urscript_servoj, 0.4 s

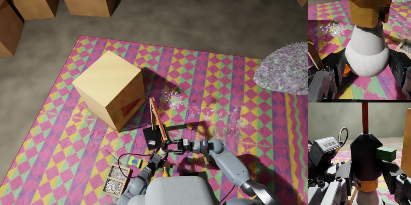R joints -52 51 -8 82 39 21 -63, 367 3 339, 5 100 1, 100 -5 0, 38. L joints 89 -69 -5 -110 -4 7 4, 374 -5 254, 77 -54 -35, -58 -82 0, 52. Camera 42 43 1476, 48 0 -88, -3 -100 -2
servoj([-0.9019, 0.8919, -0.1365, 1.4357, 0.6869, 0.3611, -1.1074]) # right
rq_move(159) # right
servoj([1.5535, -1.1995, -0.0839, -1.9193, -0.0657, 0.1156, 0.0657]) # left
rq_move(125) # left

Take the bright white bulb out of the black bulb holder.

rq_move(255) # right
servoj([1.4086, -1.0415, -0.1019, -1.8517, -0.1727, 0.0777, 0.3669]) # left
rq_move(228) # left
